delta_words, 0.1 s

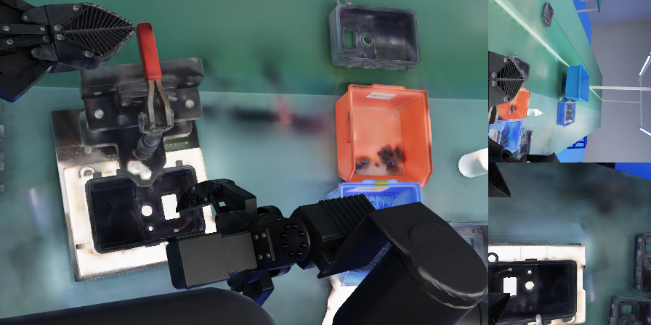R 152 760 41, -34 94 -7, -20 0 98, 108. L 43 514 207, 94 21 27, 28 -1 -96, 0. Camera 866, 28 94 19, 96 -28 0

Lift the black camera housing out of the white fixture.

R right 0 tipaway 0 L left 17 up 10 near 1 tipaway 0
